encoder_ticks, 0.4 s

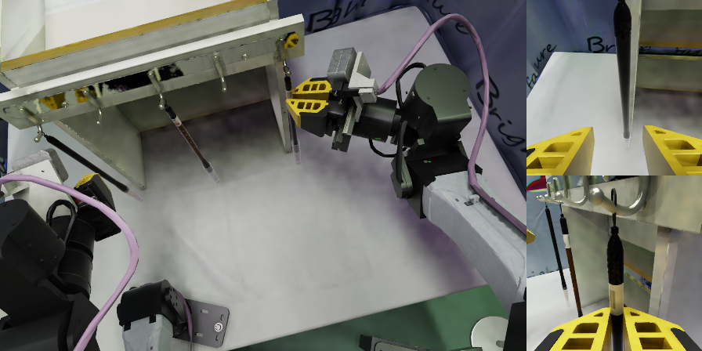R joints 21 93 53 41 -63 1, 329 55 264, 10 99 1, 99 -10 -1, 7. L joints 28 23 48 -54 -7 -1, 153 333 259, 72 51 -48, 56 -83 -4, 32. Camera 60 -6 719, 31 17 -93, 20 -97 -11
2292,3111,2648,2517,1331,2057,7,2367,2315,2595,1437,1973,2041,32

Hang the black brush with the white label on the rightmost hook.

2290,3112,2647,2515,1329,2056,0,2367,2315,2595,1437,1973,2041,32
